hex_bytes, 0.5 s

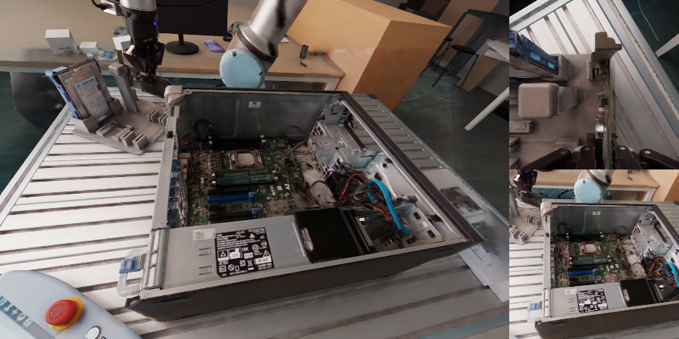R -269 306 592, -7 100 -5, 31 7 95, 16. Camera 410, 10 75 66, 99 -13 0

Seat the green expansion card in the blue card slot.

80280377E800800800FFF
